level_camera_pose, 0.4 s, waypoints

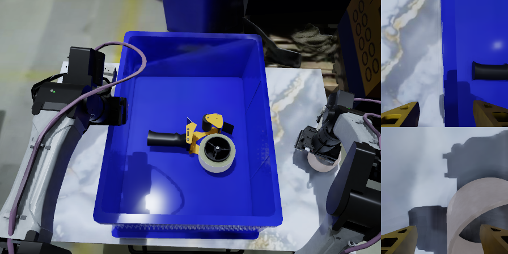R 369 839 361, 5 99 11, 91 0 -42, 56. L -192 629 372, 0 89 45, 100 1 -2, 48. Camera 871, 1 88 47, 100 -1 0
R592710340505599511591500458056 L452657343500589545600501498048

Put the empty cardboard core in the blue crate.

R592711340504599511591501458056
